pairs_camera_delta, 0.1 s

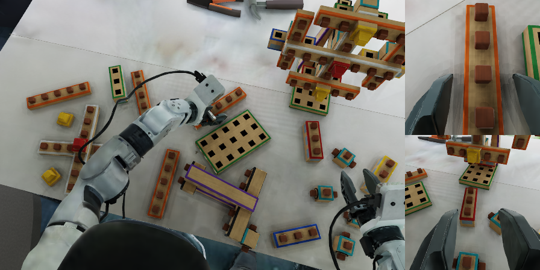R 287 76 558, -7 -75 65, 100 -6 3, 39. L 37 -67 753, 62 -15 77, 58 74 -32, 56. Camera 687, 0 -38 -92

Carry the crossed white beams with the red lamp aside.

R: position x=+0 y=+0 z=+0 rotation rx=+0.1 ry=+0.0 rz=+0.0 grip=-1 | L: position x=-9 y=+2 z=-9 rotation rx=+0.0 ry=-0.2 rz=-0.3 grip=+1
